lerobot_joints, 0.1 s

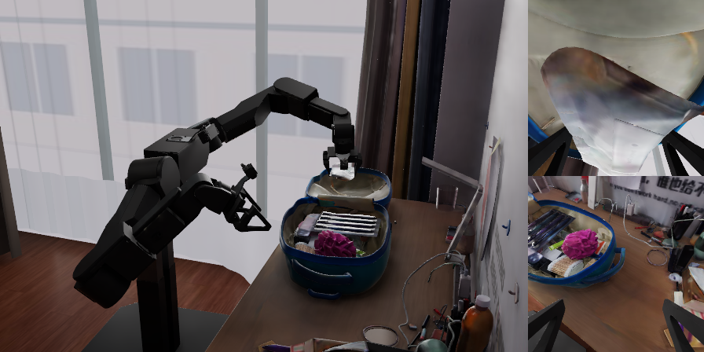R joints -11 69 -25 -122 -88 -1 74, 472 -352 269, 74 40 -54, 48 -88 1, 99. L joints 116 -41 -124 77 96 -49 -83, 596 300 171, 1 23 -97, -98 -18 -5, 86. Torso joints 160. Base. Camera 786 -1543 827, -23 91 -34, 97 25 0
{"right_j1.pos": -10.9, "right_j2.pos": 68.6, "right_j3.pos": -24.5, "right_j4.pos": -122.4, "right_j5.pos": -88.4, "right_j6.pos": -0.6, "right_j7.pos": 73.5, "right_grip.pos": 99, "left_j1.pos": 116.0, "left_j2.pos": -40.7, "left_j3.pos": -123.7, "left_j4.pos": 77.1, "left_j5.pos": 96.1, "left_j6.pos": -49.2, "left_j7.pos": -83.3, "left_grip.pos": 86, "t1.pos": 160.0, "forward.pos": 0.0, "left.pos": 0.0, "turn_left.pos": 0.0}

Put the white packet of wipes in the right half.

{"right_j1.pos": -10.9, "right_j2.pos": 68.6, "right_j3.pos": -24.5, "right_j4.pos": -122.4, "right_j5.pos": -88.4, "right_j6.pos": -0.6, "right_j7.pos": 73.5, "right_grip.pos": 99, "left_j1.pos": 115.9, "left_j2.pos": -36.8, "left_j3.pos": -123.7, "left_j4.pos": 77.1, "left_j5.pos": 98.1, "left_j6.pos": -46.7, "left_j7.pos": -83.8, "left_grip.pos": 46, "t1.pos": 160.0, "forward.pos": 0.0, "left.pos": 0.0, "turn_left.pos": 0.1}
